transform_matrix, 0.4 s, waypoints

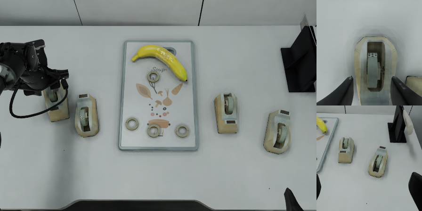R 102 -297 256, 87 5 -48, 6 -100 2, 99. L 408 316 81, 15 4 -99, 27 -96 0, 41. Camera 5 1 875, 41 1 -91, 1 -100 0
right matrix: 0.481 0.063 0.875 0.102 0.045 -0.998 0.047 -0.297 0.876 0.017 -0.483 0.256; gripper: 0.099
left matrix: 0.953 0.267 0.146 0.408 0.264 -0.964 0.040 0.316 0.151 0.000 -0.988 0.081; gripper: 0.041

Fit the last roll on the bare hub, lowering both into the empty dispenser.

right matrix: 0.481 0.068 0.874 0.102 0.052 -0.997 0.049 -0.296 0.875 0.021 -0.483 0.256; gripper: 0.100
left matrix: 0.891 0.267 0.367 0.309 0.253 -0.963 0.088 0.324 0.377 0.015 -0.926 0.167; gripper: 0.100
